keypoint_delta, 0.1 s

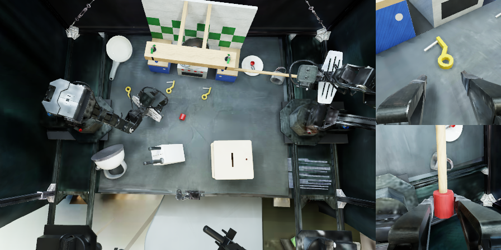R 399 745 294, -17 91 37, 13 -36 93, 23. L -129 1000 309, 55 44 71, 79 1 -61, 42. Camera 1029, -1 98 18, 100 1 0

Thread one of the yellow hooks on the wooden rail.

R516500498502492520496509477 L500500500504500497497500503
